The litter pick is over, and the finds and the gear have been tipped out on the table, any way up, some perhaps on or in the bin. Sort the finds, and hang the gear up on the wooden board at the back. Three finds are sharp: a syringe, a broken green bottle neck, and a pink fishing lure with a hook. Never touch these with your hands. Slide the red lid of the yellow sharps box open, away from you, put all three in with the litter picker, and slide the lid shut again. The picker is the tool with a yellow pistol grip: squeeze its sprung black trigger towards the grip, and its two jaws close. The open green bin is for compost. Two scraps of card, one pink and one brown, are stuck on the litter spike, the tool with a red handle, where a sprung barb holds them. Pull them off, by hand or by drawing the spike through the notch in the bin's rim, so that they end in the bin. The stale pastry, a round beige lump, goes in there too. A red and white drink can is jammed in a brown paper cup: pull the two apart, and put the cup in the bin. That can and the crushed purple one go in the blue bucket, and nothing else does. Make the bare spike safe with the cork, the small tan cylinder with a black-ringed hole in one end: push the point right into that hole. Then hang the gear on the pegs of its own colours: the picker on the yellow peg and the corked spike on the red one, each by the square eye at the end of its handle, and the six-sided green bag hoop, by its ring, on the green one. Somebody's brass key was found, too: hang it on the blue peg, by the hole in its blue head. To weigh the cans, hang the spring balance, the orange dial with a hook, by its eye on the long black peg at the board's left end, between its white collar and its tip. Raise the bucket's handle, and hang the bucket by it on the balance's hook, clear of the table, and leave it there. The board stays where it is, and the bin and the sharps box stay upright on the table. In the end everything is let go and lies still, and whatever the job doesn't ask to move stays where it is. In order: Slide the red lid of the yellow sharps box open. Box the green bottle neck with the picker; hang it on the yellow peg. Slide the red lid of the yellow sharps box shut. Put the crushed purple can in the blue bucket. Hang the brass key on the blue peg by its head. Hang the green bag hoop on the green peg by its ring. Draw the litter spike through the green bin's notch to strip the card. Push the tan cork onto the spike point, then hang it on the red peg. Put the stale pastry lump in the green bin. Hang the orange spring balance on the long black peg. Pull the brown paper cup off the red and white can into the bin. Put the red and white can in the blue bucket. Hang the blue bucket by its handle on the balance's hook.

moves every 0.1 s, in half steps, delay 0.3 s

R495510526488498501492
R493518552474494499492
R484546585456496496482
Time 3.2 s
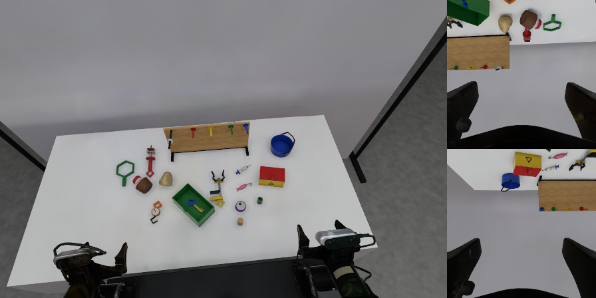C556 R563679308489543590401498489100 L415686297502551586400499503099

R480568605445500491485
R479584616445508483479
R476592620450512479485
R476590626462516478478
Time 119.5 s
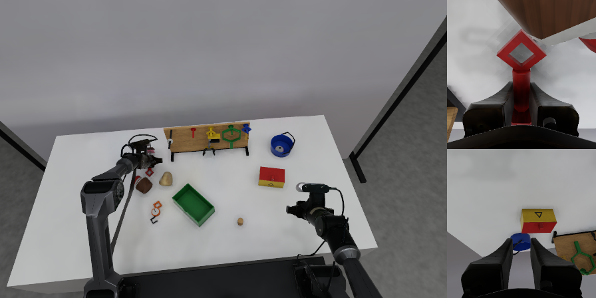C556 R563711335494582558400491503021 L409754407498587549400501494015

L506484497
L506488499
L506488499
L506488499
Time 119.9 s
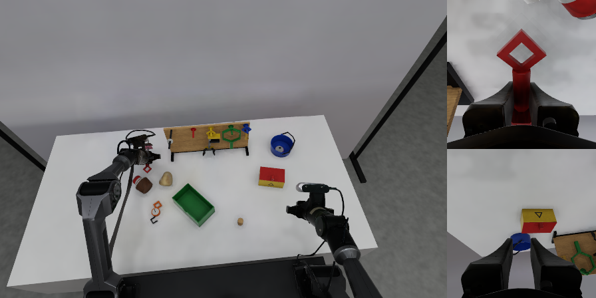C556 R563711335494582558400491503021 L408749407497587549400501494015

L506488499
L506490499
L504494500
L504496500
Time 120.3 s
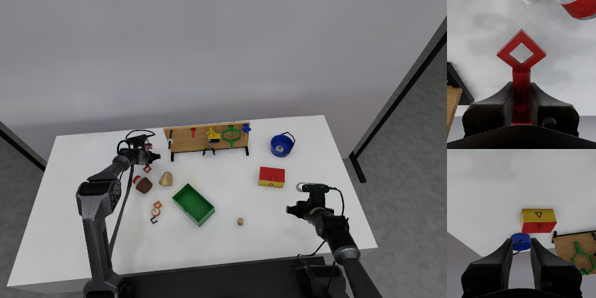C556 R563711335494582558400491503021 L408749407498587549400501494016

L504498500
hold
hold
hold
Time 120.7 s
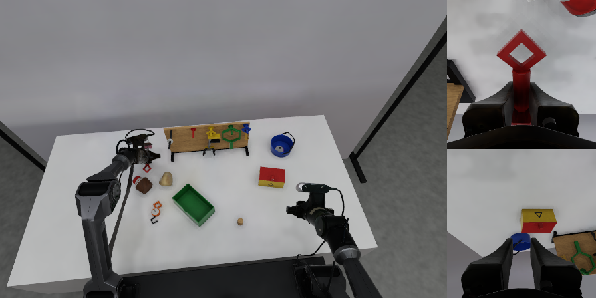C556 R563711335494582558400491503021 L409748406498587549400501494016

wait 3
R475508508498488500500 L512478483500506500490
R450516515496476498500 L521454468498512500490
R413526528494460495500 L540428436494522499490
R388536539495450491500 L553414411490528499490
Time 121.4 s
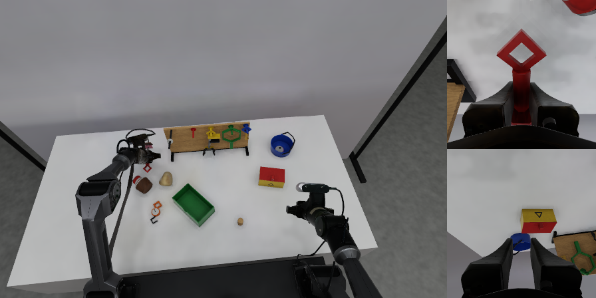C556 R562711335494582558400491502021 L409747406498587549400501494016

R369538547499446492500 L567418388488536497490
R361540549501448492500 L575426375486542495490
R357540548505452494500 L580452363483550490490
R355540548508456497500 L584472356481554486490
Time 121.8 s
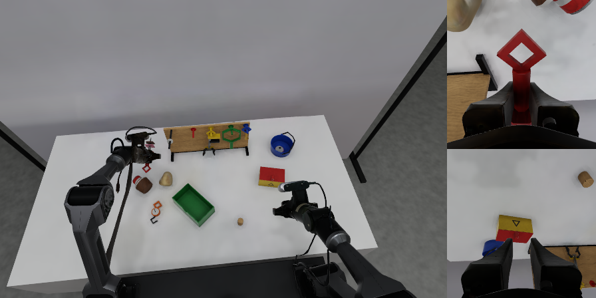C556 R546718339483585549403494476021 L417730395506588547400502509016

R355542548512462501500 L589504350476556482490
R353542548512464503500 L591528346472558479490
R351540546515468508500 L589558350466556475490
R351540546517470510500 L587576352463552470490
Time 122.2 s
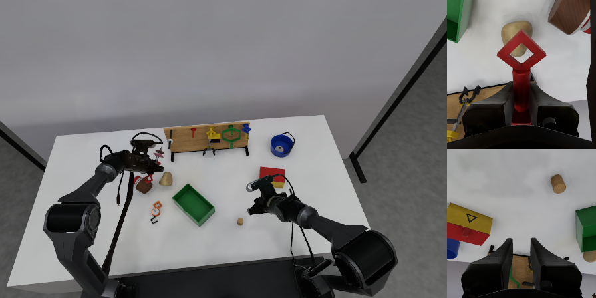C556 R523725346473586544413498451021 L431721374525590536407511536016

R351540546519474512500 L579590365459544468490
R353540546519476514500 L573602374457538468490
R359538543521478516500 L556590401463528472490
R366536539518482518500 L540572423470520479490
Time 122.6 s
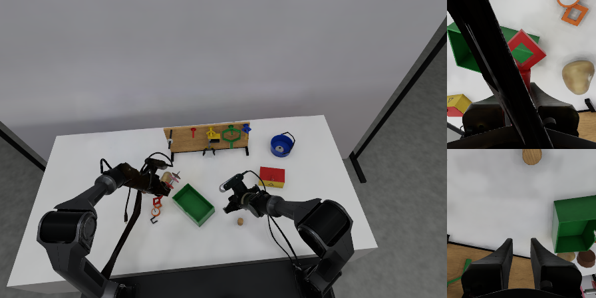C556 R499733353462581544423499436021 L445729352545588512425531558016

R395528528517486516500 L523542450479510488490
R424518521513490513500 L511524467487504493490
R457508512507494507500 L507514473488502495490
R477502508504496504500 L505512474488502497490
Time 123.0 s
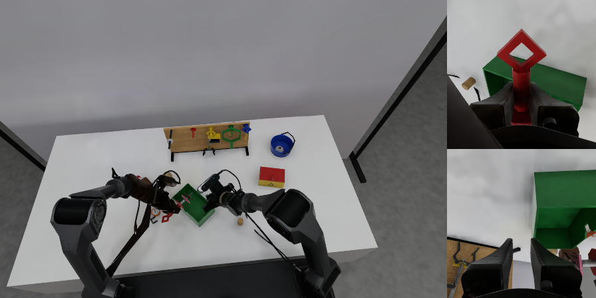C556 R478741359451574547430500428021 L452741341556583493437548561016

R489498505 L503514474488502497490
R492500503 L503512474488502497490
R493500505 L502510480492502499490
R493500505 L501506488
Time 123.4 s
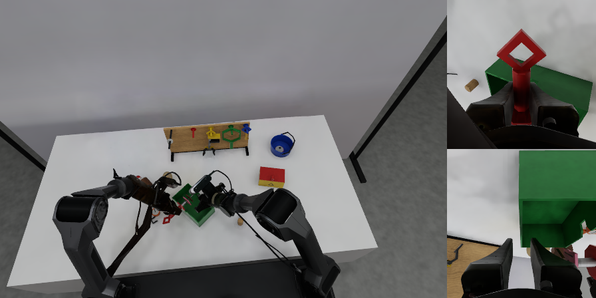C556 R473742360448572547432500426021 L452741341556582492437549561016

R496500504 L499504494
R498498504 L500502496
hold
hold
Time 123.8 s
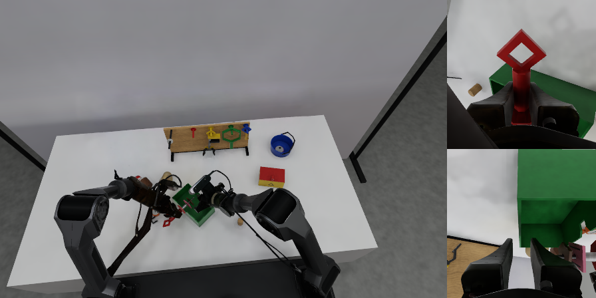C556 R473742360448571547433500426021 L452742338557581489438551559016

hold
hold
hold
R500508502 L500506500
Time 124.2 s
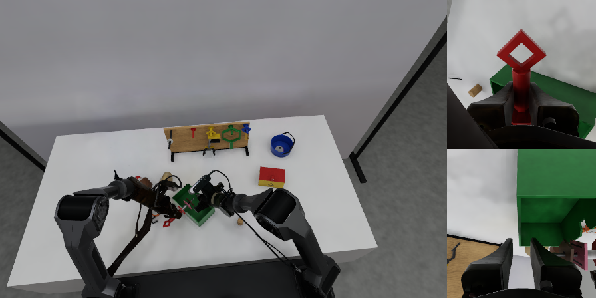C556 R472742360447571547433500426021 L452742338557581489438552559016

R498514504 L500510502
R497522508 L498520502
R497528510 L498526504
R497528510 L495532508
R495528510 L495534508
R495520508 L495532510502496500490
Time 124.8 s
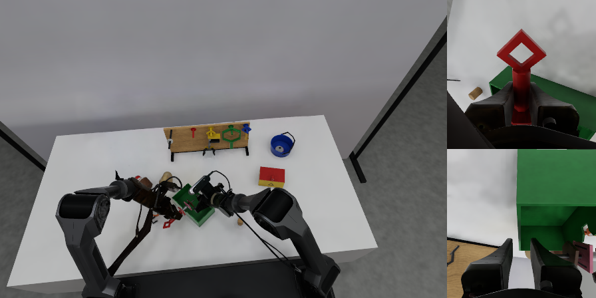C556 R472745361447571547433500426021 L453745337557581487439553559016

R497514508 L493530509
R500506504 L493524509
L493518509
L493512507
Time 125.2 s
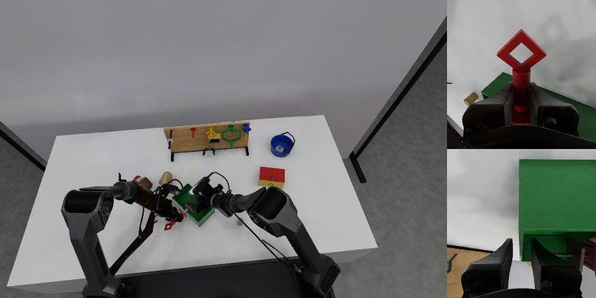C556 R471749362448571547433500426021 L453750337557581487439553559016

L493508505
L493504505
L493502507
L493502507
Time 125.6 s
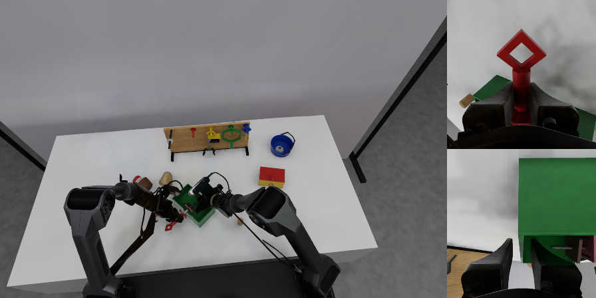C556 R471749362447571547433500426021 L453752337557581487439553559016

L493502505
L495502506
L498502504
hold
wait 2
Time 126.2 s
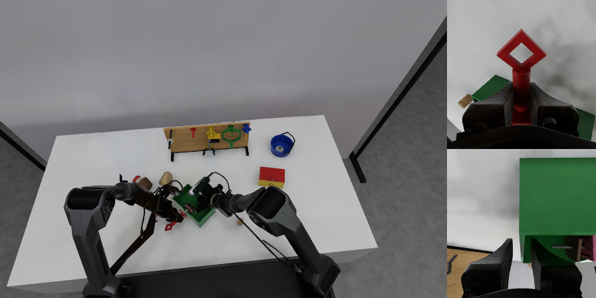C556 R471749362447571547433500426021 L452752337557581488439552559016

hold
hold
R500500500500502500479
R500500500500502500479
R500500500500502500492 L494500495
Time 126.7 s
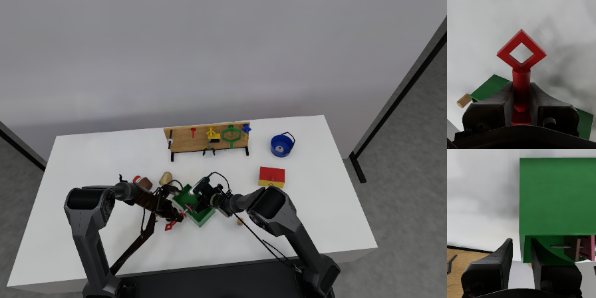C556 R471749362447571547433500426021 L452752338557581488438552559016

L491500491
L485500487
L483500484
L480498480
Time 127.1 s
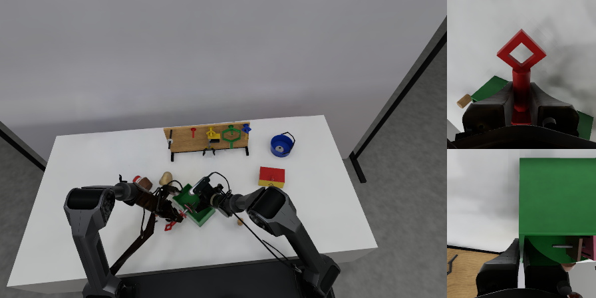C556 R471749363448571548433500426003 L452752337557581488438552559016

L478498480
L478494482
L478494482
L478496482
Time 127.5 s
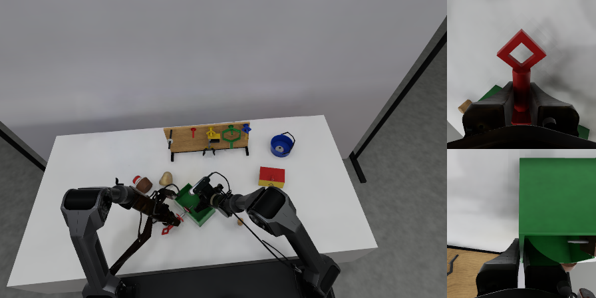C556 R471749363448571548432500427003 L449753333557581487438553558016

L478496482
L480496480
L480496480
L485496487
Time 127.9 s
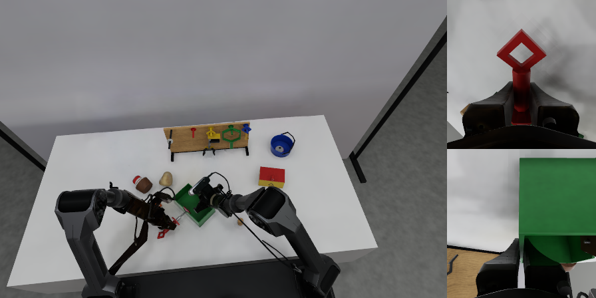C556 R471749362448571548432500426003 L445753330558581488438553558016

L489496493
L492496497
L496494500
L498494500
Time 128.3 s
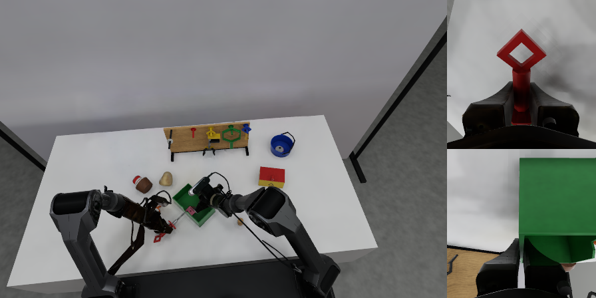C556 R471749362448571548432500426003 L442753326558581488438553558016

L498494500
L498494502
L500494502
L500496502
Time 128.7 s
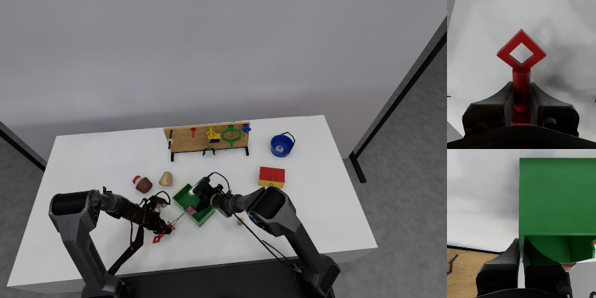C556 R471749362448571548432500426003 L442753326558581488438553558016

hold
hold
hold
R500500500500500500521
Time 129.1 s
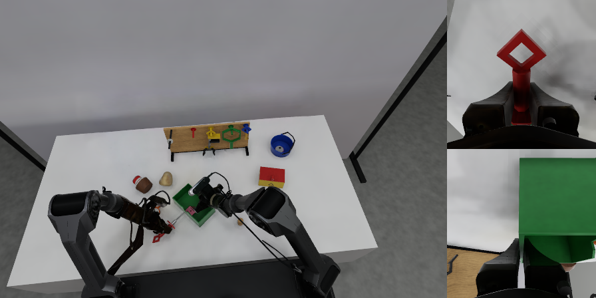C556 R471749362448571548432500426003 L442753327558581489438552559016

R500500500500500500521
R500500500500498500514
hold
hold
hold
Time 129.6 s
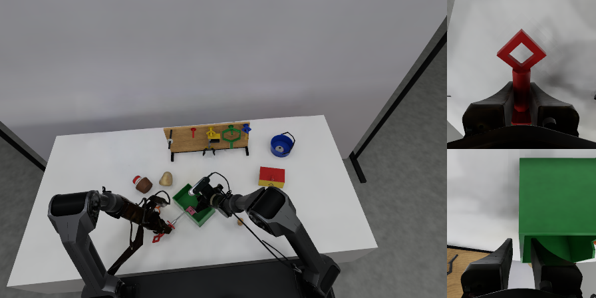C556 R471749362448571548432500426022 L442753326557581488438552559016

hold
R504490500 L500488500
R506480499 L500476500
R511468495 L502462498
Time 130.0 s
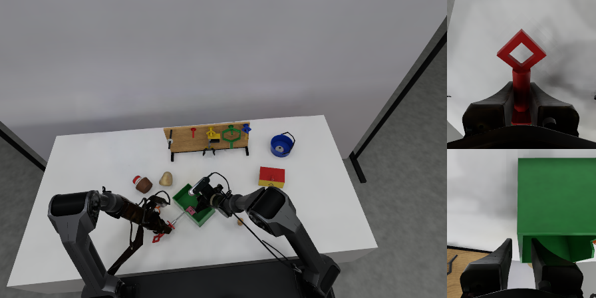C556 R471749362448571547433499426022 L442753326557581488438552559016

R515458493 L504454496
R515462493 L504460496
R513472495 L505470494
R510484497 L504482496
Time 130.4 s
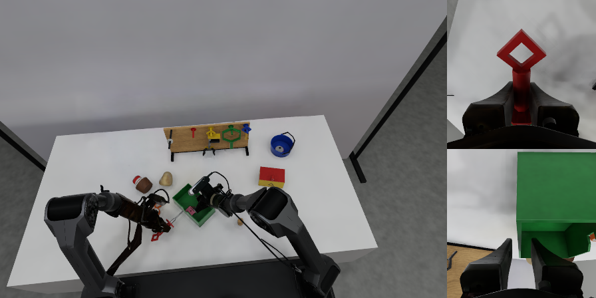C556 R471746362447570547433499426022 L441749327557582490438551560016

R510492499 L504490498
R508496499 L504496500
R508498499 L504498500
R508498501 L504498500
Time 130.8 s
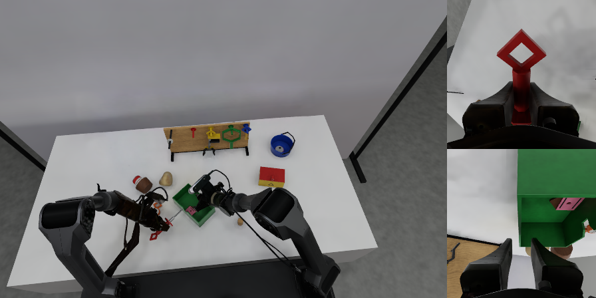C556 R472742361447570547433499426022 L441744327557581489438551559016

R506496501 L504498500
R504496500
hold
hold
